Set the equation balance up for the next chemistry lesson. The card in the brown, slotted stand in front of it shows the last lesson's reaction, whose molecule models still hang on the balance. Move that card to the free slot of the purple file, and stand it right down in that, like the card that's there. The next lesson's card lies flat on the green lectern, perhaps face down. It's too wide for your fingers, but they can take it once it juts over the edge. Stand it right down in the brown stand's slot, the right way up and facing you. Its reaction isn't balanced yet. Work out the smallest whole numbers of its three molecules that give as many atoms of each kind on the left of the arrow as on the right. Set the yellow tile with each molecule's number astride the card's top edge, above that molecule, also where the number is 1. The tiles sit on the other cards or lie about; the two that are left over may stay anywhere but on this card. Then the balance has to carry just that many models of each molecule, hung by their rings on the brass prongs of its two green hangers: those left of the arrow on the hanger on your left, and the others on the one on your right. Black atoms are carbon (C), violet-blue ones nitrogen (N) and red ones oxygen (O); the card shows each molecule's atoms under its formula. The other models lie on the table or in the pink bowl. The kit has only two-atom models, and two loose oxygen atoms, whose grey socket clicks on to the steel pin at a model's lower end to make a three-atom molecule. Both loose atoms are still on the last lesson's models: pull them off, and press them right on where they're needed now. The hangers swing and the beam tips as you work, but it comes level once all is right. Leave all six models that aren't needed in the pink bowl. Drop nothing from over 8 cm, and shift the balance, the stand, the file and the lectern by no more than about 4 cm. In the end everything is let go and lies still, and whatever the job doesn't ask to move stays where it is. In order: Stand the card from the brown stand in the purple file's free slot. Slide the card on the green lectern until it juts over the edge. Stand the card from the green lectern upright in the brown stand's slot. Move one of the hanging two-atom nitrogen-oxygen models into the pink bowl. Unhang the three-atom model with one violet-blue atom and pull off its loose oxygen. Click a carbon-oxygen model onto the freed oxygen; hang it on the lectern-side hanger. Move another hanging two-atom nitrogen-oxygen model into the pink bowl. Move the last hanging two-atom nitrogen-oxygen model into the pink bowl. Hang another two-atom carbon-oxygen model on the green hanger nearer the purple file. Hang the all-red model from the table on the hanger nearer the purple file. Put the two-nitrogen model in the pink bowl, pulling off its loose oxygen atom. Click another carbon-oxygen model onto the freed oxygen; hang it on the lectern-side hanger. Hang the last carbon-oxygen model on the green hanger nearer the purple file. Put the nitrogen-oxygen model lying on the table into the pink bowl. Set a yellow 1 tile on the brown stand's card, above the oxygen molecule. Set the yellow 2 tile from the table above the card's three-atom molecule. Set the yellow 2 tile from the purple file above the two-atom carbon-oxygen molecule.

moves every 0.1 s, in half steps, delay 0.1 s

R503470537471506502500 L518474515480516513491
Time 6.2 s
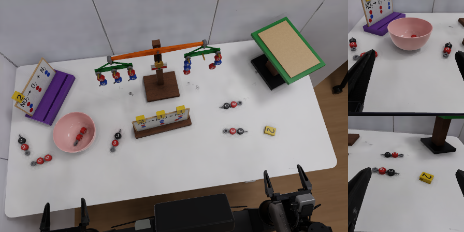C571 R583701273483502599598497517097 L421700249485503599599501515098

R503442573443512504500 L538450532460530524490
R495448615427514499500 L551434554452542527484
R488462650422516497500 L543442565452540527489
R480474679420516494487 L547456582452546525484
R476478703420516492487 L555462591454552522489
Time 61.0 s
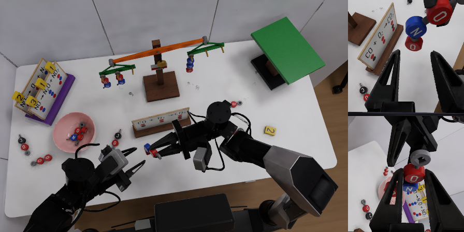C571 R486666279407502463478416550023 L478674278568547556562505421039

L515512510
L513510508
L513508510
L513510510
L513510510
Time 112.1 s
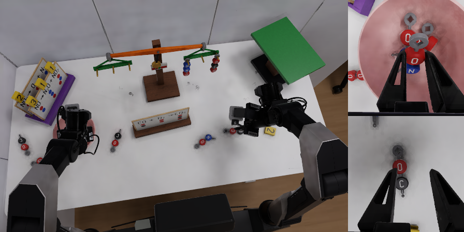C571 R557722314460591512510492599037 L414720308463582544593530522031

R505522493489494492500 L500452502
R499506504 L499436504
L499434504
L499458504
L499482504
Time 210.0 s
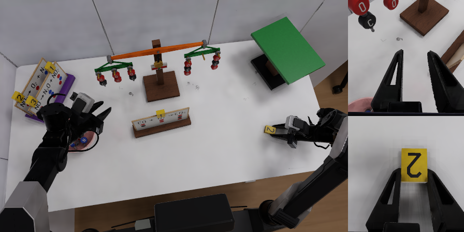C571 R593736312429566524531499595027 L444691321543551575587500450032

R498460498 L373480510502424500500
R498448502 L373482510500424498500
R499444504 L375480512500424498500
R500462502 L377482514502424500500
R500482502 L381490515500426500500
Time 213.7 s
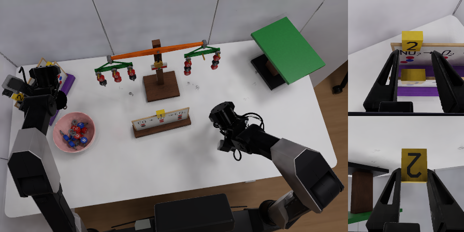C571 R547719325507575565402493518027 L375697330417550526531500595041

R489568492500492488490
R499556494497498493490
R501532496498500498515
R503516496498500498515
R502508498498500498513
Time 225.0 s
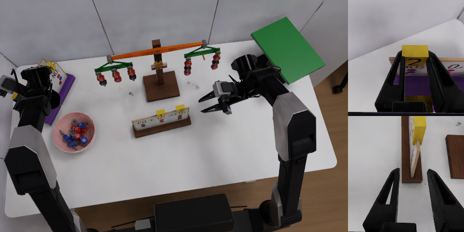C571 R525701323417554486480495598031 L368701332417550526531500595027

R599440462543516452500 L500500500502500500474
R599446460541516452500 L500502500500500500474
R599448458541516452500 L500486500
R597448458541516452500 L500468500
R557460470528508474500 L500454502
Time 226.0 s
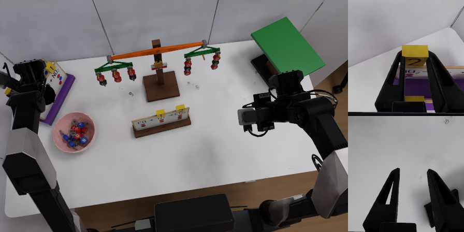C571 R555690314458587527486464592031 L368692332417549527531499595027

R498496498
R499496496
R499496496
R499496496
R498496498
R499496496
R498496498
R498496498
R498496498
R498496498
R498496500
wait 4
L543484480500514500490
L587466460502528500490
L620466451504534501490
L626476454506534501490
L626512454500534500490
L625530458500534500490
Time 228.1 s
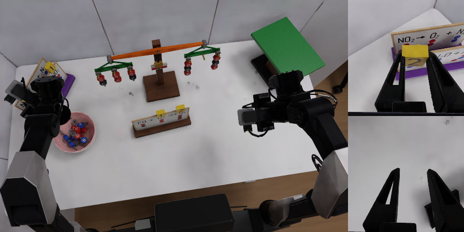C571 R555690314458587527486465592031 L389689323425549545551499586027

L627534460500534500490
L625536460500534502490
L623534461502532502490
L623538461502532500490
L625538462502532500490
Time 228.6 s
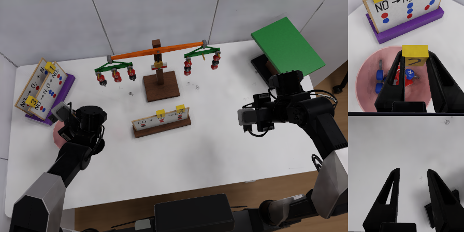C571 R555690314458587527486465592031 L418698314440549563572501569027

L625536460500534500490
L625538462500534500490
L623538461502532500490
L621546461502528500490
L619554461500526502490
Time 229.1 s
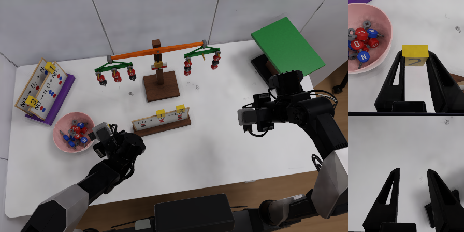C571 R555690314458587527486465592031 L447707305458548577588499548027

L606568465500518502490
L591578469500510502490
L555582482497506504490
L525576492
L505554497
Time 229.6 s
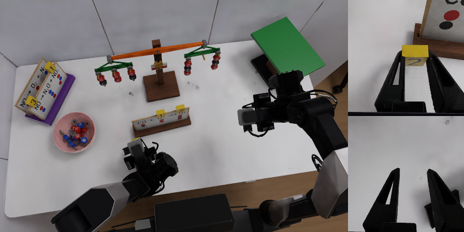C571 R555690314458587527486465592031 L467724299466549581592500538027

L501538496
L500518498502498500516
L500506500502498500516
L502500500502500498514
hold
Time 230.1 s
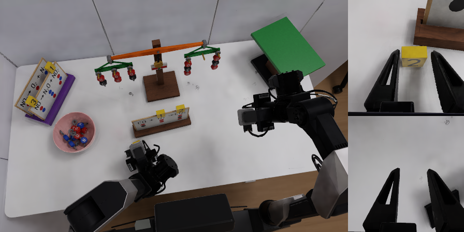C571 R555690314458587527486465592031 L467730299466548580592501539041

hold
hold
hold
L510484475
L521472453
L526464449500512502500
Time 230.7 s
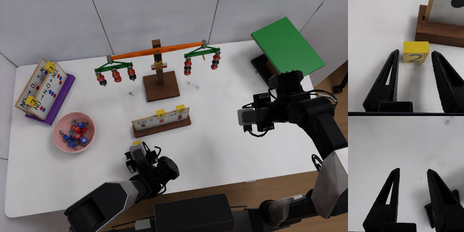C571 R555690314458587527486465592031 L467730296465549580592500540042

L524462457498524502500
L505478479496544501500
L492492501494562501500
L472498510494564499500
L466498511494564499500
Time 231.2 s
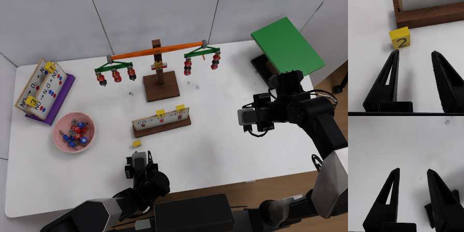C571 R555690314458587527486465592031 L472725290495552585600504503042

L466498513494562501495
L465500515493560503495
L465500517492558501495
L463498519492556501500
L463500521492558503500
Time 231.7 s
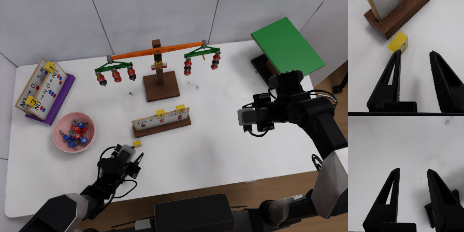C571 R555690314458587527486465592031 L468726291544559567582504443037

L466496523493558503500
L468496526492558503500
L470500524490560503500
L478498523494532501500
L487500516496504499500
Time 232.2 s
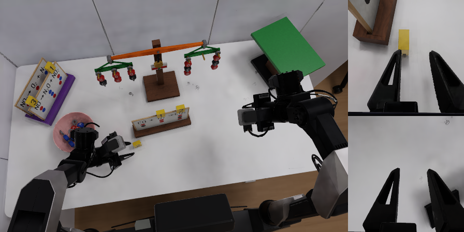C571 R555690314458587527486465592031 L463726294570564531540502408036

L495500503
hold
hold
L515516508500498498494
L530532517503496496494
L536538513
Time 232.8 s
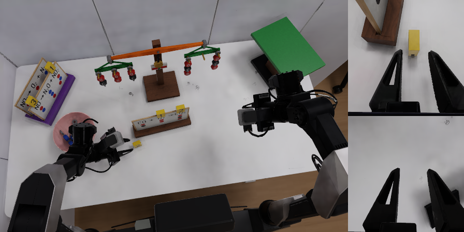C571 R555690314458587527486465592031 L463727297571563532540502409033

L533536509
L519520505
L508508501
L500504500500498502470
L500502500500498502470
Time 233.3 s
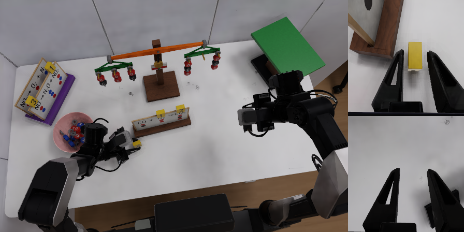C571 R555690314458587527486465592031 L468732299571563532541501409024

L500500500500500500483
L500500498500500500488
L500500500500500500488
L500502498500500500488
L500482500
L500460498
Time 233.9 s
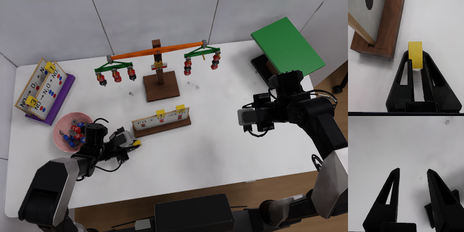C571 R555690314458587527486465592031 L468732299570563533541501409013

L500444502
L501440506
L501464504
L501484504
hold
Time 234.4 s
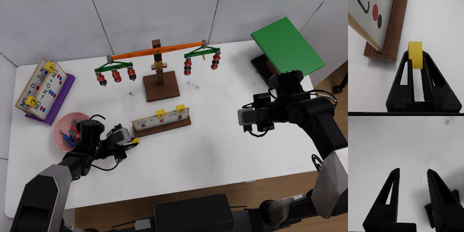C571 R555690314458587527486465592031 L468723299570563533541502409013

hold
hold
L508454511498508500490
L515410520498516502490
L524382544504518501490
L528380555504516499490
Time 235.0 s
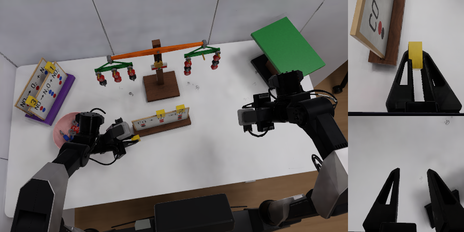C571 R555690314458587527486465592031 L469713301571565526535499406013

L525408566502516498490
L519434578502514500490
L508468554500508500490
L505490523
L500500500
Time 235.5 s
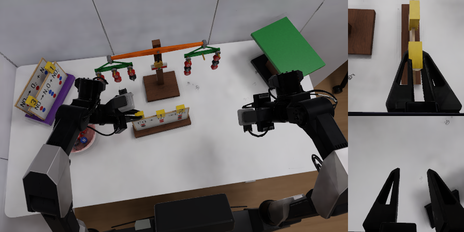C571 R555690314458587527486465592031 L474696314574564519525500403013

hold
hold
L500504498
L500510498
L500508498
L500510498
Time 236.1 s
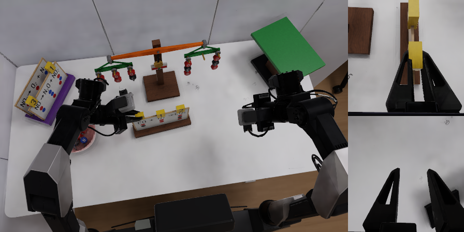C571 R555690314458587527486465592031 L474698314574564519525500403013

L500512500
L500512498
L500512498
L500512500
L498510500
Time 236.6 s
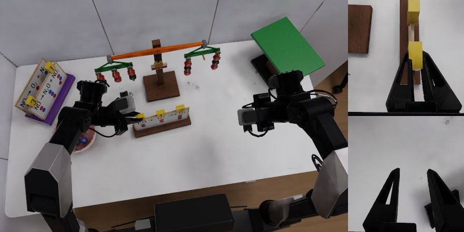C571 R555690314458587527486465592031 L474700313574564519525500403013

L498510500
L500514500
L500510500
L500506500
hold
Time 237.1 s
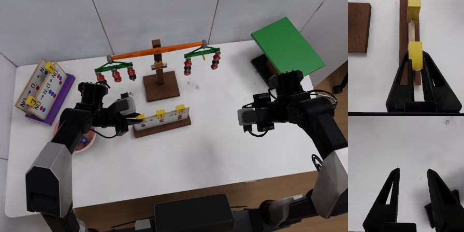C571 R555690314458587527486465592031 L474702313574564519525500403014

hold
hold
L498502500500500500520
L500502500500500500520
L500500500500500500516
hold
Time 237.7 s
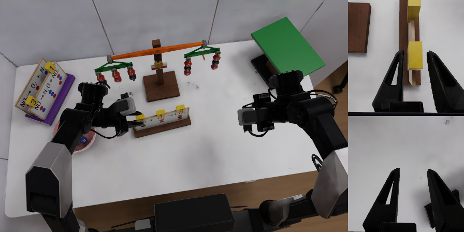C571 R555690314458587527486465592031 L474703313574564519525500403031

hold
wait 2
L481484495
L461466490
L449454490
L447450492
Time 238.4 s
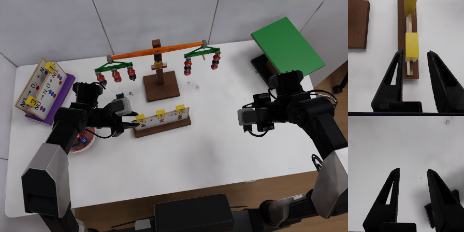C571 R555690314458587527486465592031 L470700312574564518524499403032

L432464478511498520500
L416476463520500541500
L410474452525502550500
L410474452525502548500
L410478450523500548500
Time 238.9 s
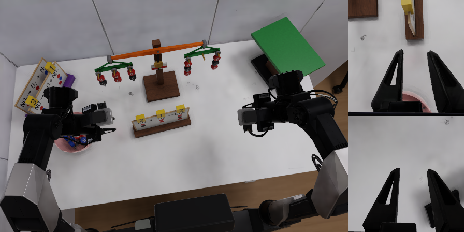C571 R555690314458587527486465592031 L452693305555579527519520404032

L411480448523500550500
L448486468514500528500
L484492487505498507500
hold
hold
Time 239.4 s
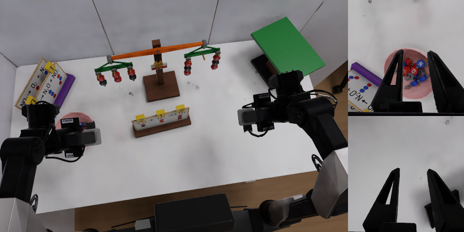C571 R555690314458587527486465592031 L438689297533586537512536407032

hold
hold
hold
hold
hold
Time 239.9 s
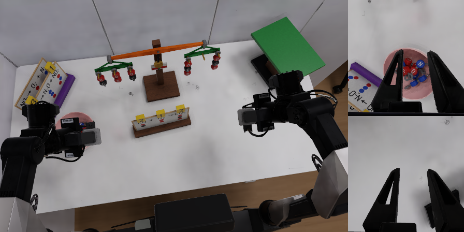C571 R555690314458587527486465592031 L438689297533587537512535407032

hold
hold
hold
hold
hold
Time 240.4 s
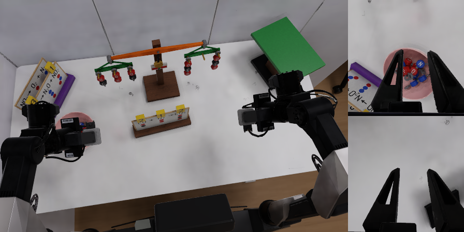C571 R555690314458587527486465592031 L438689297533587537512535407032

hold
hold
hold
hold
hold
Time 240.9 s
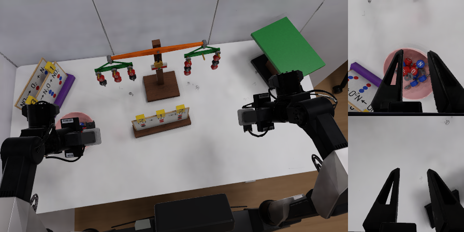C571 R555690314458587527486465592031 L438689297533587537512535407032

done
